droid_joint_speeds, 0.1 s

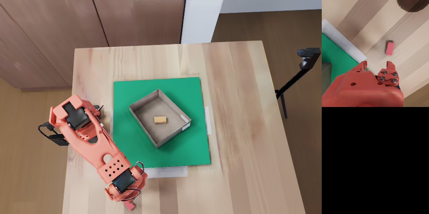R joints 53 11 2 76 -78, 118 -175 64, -1 2 -100, -70 -71 -1, 34. Camera 184 -202 664, 2 35 -94, 100 -5 0

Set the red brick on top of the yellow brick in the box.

[0.57, 0.72, -0.35, -0.30, 0.06, 0.69]
